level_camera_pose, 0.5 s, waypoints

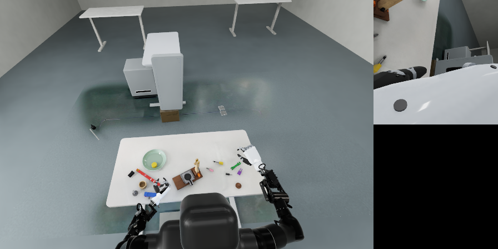R 315 924 541, -76 43 50, -15 -85 50, 25, tips -26 117 185, -32 167 206, -38 125 157, -59 130 148, -79 136 140. L -212 1138 454, -28 -5 96, 92 26 28, 29, tips 10 116 196, 12 179 203, 23 127 151, 45 133 146, 66 138 140. Camera 1238, -2 76 65, 100 2 0
R579731385424543550485415550025t500500500i500500500m500500500r500500500l500500500 L447784364472495596592526528029t500500500i500500500m500500500r500500500l500500500

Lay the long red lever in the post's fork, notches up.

R579731385424543550485415550029 L430787371437521574577507564034t500501500
